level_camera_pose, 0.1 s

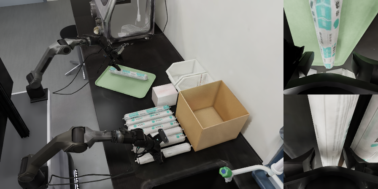R 101 1006 598, 52 83 18, -31 -1 95, 52. L -146 960 1273, 55 81 -18, 32 0 95, 68. Camera 1039, 0 70 71, 100 0 0
R525752399552583518469499595052 L463740568555581482532500595068

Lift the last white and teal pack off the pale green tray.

R525753401547583530470484594053 L467748568557580482532499595067
